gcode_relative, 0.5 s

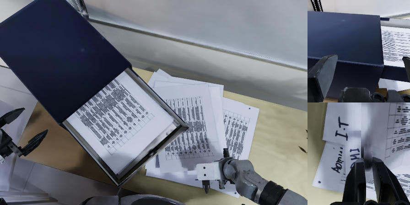R 182 -153 81, 10 19 -98, 95 29 15, 9. L 165 352 315, 84 -47 -26, -49 -87 1, 81. Camera 73 23 957, 30 7 -95, 21 -98 0

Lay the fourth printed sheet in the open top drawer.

T1 G91 G1 X7.5 Y-1.3 Z3.9 A-0.2 B-1.6 C0.1 S0.0
T2 G91 G1 X0.0 Y0.0 Z0.0 A0.0 B0.0 C0.0 S81.3
